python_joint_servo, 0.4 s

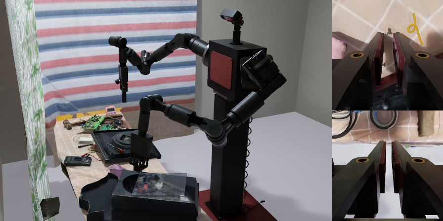R joints -73 49 118 -110 63 133 31, 447 -438 153, 1 0 -100, -2 -100 0, 6. L joints 35 78 -57 -69 -41 94 88, 562 255 3, 14 -1 -99, -62 78 -10, 12. Camera 936 1676 867, -32 -88 -34, -94 34 0
right.servo_j([-1.269, 0.847, 2.065, -1.911, 1.093, 2.328, 0.540])
right.gripper.move(0.006)
left.servo_j([0.607, 1.365, -0.994, -1.200, -0.708, 1.638, 1.536])
left.gripper.move(0.012)

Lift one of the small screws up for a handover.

right.gripper.move(0.008)
left.servo_j([0.618, 1.388, -1.022, -1.187, -0.677, 1.644, 1.555])
left.gripper.move(0.014)
